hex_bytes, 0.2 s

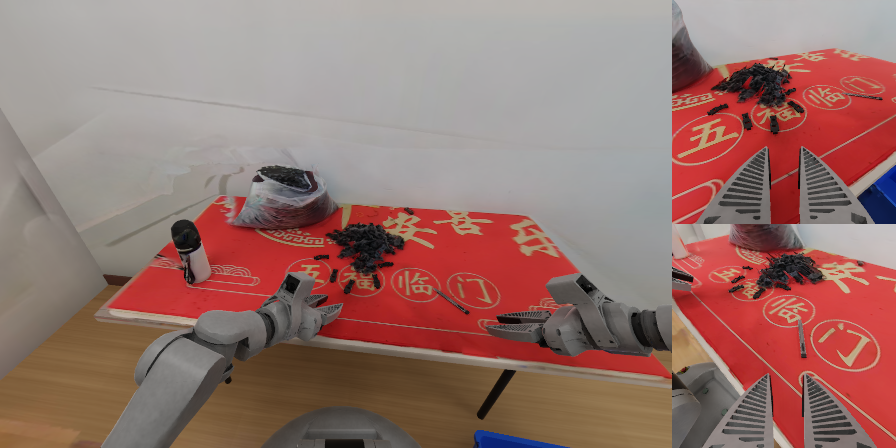R 380 536 399, -42 72 56, 81 0 59, 40. L -9 544 466, 49 54 69, 81 0 -58, 39. Base. Camera 605, 0 55 84, 100 -1 0

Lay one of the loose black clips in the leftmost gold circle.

800800800800800800A5B800800800800800800ABF87E7ED806
